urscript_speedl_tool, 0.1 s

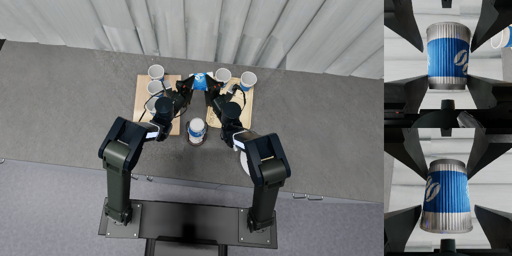R 65 746 448, -44 0 90, 0 -100 0, 83. L 12 748 453, 56 0 83, 1 100 -1, 59. Camera 1002, 1 94 33, 100 -1 0

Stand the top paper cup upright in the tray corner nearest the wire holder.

speedl(in_tool([0.001, -0.011, 0.000, 0.00, 0.00, 0.00]), a=5) # right
rq_move(17) # right
speedl(in_tool([0.000, 0.000, 0.000, 0.00, 0.00, 0.00]), a=5) # left
rq_move(81) # left
